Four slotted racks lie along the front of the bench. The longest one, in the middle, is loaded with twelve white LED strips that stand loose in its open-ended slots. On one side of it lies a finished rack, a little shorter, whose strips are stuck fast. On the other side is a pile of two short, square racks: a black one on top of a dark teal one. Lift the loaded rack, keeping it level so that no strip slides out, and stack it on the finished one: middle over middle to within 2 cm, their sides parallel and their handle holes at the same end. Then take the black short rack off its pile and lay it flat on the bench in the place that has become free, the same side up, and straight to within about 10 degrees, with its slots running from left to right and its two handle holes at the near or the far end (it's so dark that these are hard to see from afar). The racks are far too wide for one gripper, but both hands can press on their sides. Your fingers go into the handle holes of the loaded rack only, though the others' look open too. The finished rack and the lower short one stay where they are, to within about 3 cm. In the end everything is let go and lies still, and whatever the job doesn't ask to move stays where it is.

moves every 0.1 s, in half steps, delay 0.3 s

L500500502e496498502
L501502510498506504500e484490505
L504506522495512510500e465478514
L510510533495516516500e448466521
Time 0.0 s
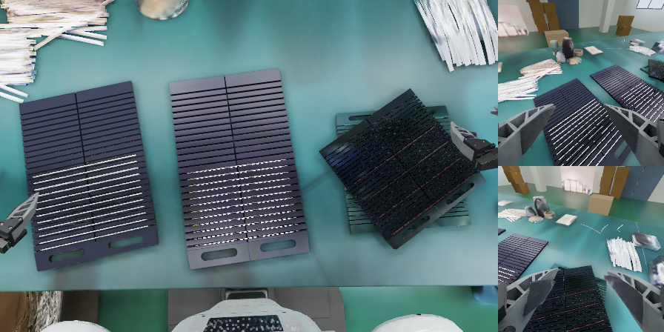C578 R598650306471560575593497538079e603642187 L396652276532559574592501460079e407644164

L515514541493522520500e440456528
L523520548491526519500e429446541
L528526556489530521500e424438555
L540536559488534523500e423432569
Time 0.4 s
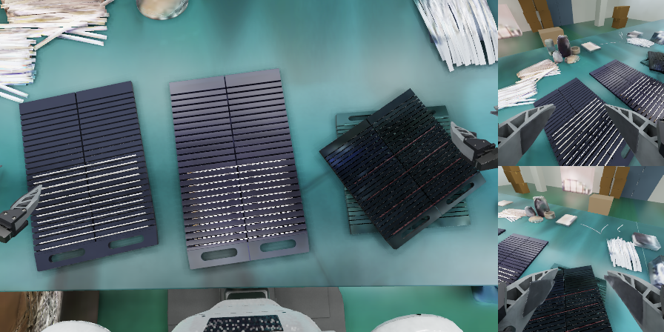C578 R598650306471560575593497538079e603642187 L398653283534564569586508450079e398638168

L550542560488538525500e428428583
L560552556486540525500e435426596
L571560553486540523500e444428608
L579570546487542521500e458432617
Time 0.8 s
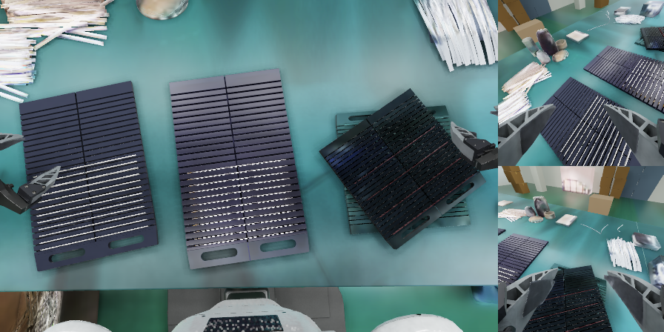C578 R598650306471560575593497538079e603642187 L405659295536574556570518431079e384626182

L586576538487544521500e471438624
L588580528487542519500e487446627
L589582518489540517500e499456624
L590582508489538515500e512466619
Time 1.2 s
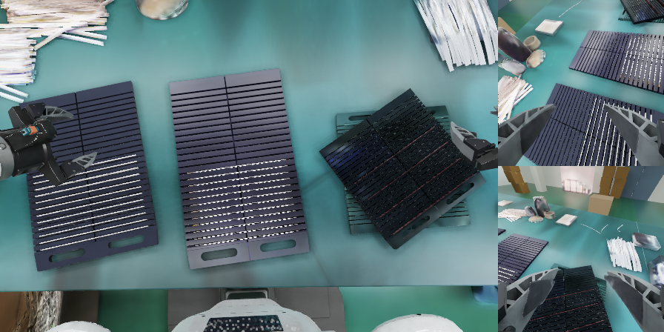C578 R598650306471560575593497538079e603642187 L420671306537584539543521412079e376612204

L582576500489536513500e520472612
L575568493491534511500e525480598
L565562488493528510500e528488582
L555552486494522506500e526492566
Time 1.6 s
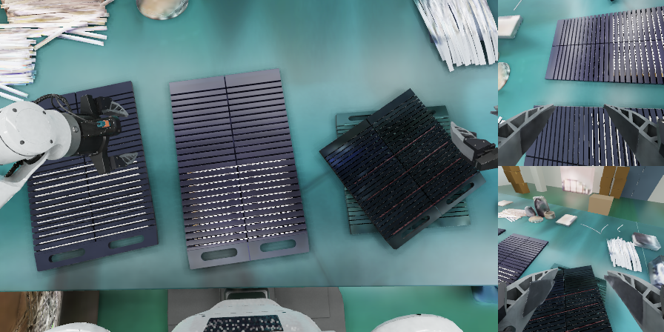C578 R598650306471560575593497538079e603642187 L439686309536590523516519403079e376605227

L539540487496516504500e521496548
L521526491498510504500e514498529
L508512495e507500513
L502504500
